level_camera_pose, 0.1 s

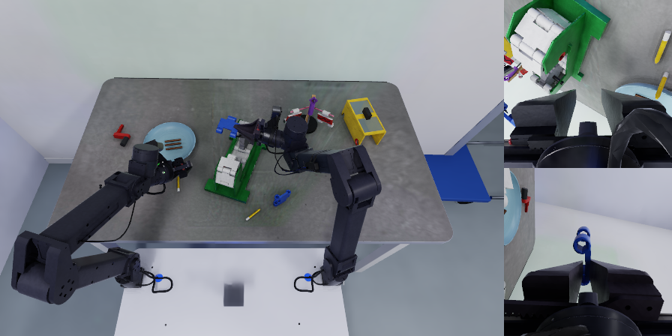R -31 693 572, -96 -7 29, 1 -98 -22, 6. L -197 782 476, 46 65 61, -84 54 5, 29. Camera 928, 2 85 52, 100 -2 0
R492673393404493529501402478006 L451695369546565561416554505029

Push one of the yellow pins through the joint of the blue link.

R494679393404495529493408461000 L447702366529570565408539500028
